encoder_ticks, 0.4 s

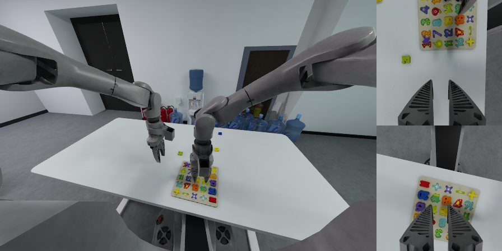R joints 25 -25 -127 -114 1 7 57, 124 -30 58, -1 0 -100, 0 100 0, 44. L joints -31 41 132 -106 -34 34 -55, 244 188 94, 1 0 -100, -97 26 -1, 45. Base. Camera -238 26 581, 87 0 -50, 0 -100 -1
2331,1763,600,752,2065,2129,2698,44,1698,2516,3550,845,1661,2434,1424,45,0,0,2048

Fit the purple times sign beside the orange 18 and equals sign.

2390,1568,530,673,2152,1935,2708,45,1787,2372,3473,958,1676,2412,1402,45,0,0,2048
